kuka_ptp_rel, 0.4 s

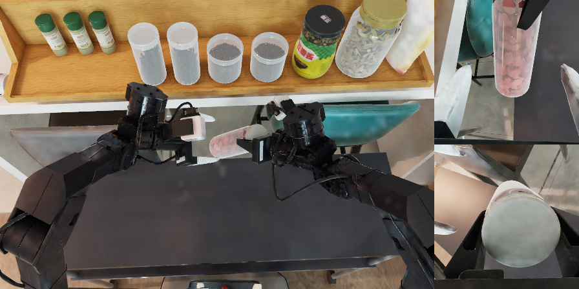R joints 30 112 -64 -11 19 22, 378 -46 58, 49 66 -56, 47 -75 -47, 57. L joints -24 119 -72 -4 -44 47, 371 37 74, 23 -85 -48, -95 -10 -28, 82. Camera 6 15 776, 45 1 -89, 2 -100 -1

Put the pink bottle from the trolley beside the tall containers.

R: PTP_REL {A1 -0.02, A2 0.13, A3 -0.30, A4 0.31, A5 0.03, A6 -0.01}
R: GRIP(16.1)
L: PTP_REL {A1 -4.53, A2 6.56, A3 -3.39, A4 -5.69, A5 3.28, A6 -3.90}
L: GRIP(82.9)
